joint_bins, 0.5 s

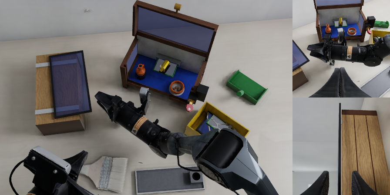R joints 42 140 -73 -4 -59 92, 441 108 92, 71 71 -3, -1 -3 -100, 28. L joints -35 45 -35 -2 25 2, 214 141 279, 71 -52 -47, -60 -80 -2, 0. Camera 4 33 950, 44 -6 -89, -13 -99 0

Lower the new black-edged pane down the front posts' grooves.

129 130 127 129 126 130 71 128 128 128 128 128 128 0
